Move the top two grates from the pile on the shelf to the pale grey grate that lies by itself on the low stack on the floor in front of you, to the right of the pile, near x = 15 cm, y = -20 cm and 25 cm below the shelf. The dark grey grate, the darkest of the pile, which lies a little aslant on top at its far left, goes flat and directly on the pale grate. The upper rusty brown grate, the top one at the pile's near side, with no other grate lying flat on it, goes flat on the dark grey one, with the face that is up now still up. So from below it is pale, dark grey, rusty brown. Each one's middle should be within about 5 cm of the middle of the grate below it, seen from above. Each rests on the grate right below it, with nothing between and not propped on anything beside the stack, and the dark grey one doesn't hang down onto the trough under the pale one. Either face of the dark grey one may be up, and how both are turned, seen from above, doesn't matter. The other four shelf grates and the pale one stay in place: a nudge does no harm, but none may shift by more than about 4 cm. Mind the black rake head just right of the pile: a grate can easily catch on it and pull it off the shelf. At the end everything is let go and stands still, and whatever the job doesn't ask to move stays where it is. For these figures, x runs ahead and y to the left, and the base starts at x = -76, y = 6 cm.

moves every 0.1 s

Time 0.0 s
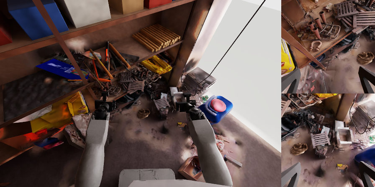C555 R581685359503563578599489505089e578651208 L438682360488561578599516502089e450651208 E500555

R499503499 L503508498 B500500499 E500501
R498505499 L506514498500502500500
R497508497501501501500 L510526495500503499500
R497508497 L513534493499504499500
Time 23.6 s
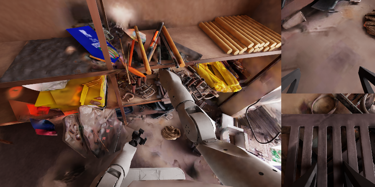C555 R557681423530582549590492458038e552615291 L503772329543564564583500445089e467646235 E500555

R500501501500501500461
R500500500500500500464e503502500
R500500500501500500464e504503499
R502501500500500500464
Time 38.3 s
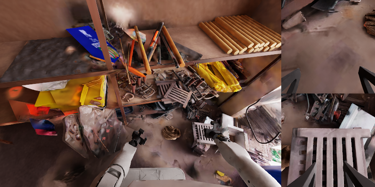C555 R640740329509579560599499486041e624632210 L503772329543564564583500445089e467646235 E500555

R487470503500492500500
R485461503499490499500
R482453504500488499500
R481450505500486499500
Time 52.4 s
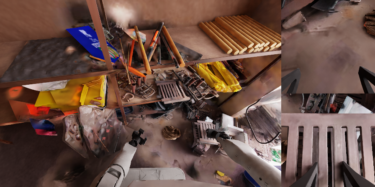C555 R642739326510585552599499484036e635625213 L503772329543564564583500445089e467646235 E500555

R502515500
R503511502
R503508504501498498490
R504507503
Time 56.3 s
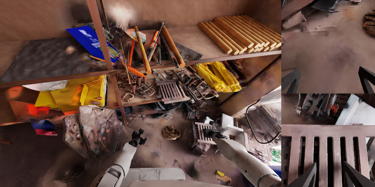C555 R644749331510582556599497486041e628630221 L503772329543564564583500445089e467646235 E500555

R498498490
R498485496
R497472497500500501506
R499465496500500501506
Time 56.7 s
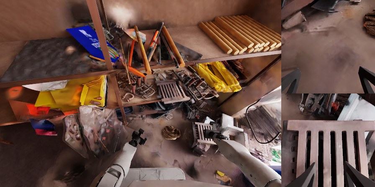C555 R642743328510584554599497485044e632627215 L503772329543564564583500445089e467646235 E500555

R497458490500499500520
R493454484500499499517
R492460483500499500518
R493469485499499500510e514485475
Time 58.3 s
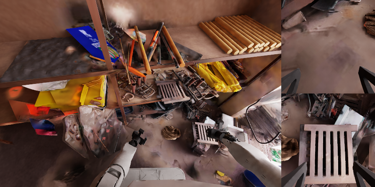C555 R639723322510584554599497486071e642617203 L503772329543564564583500445089e467646235 E500555

hold
hold
hold
hold
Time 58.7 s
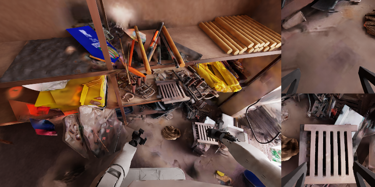C555 R639723322510584554599497486071e642617203 L503772329543564564583500445089e467646235 E500555

done
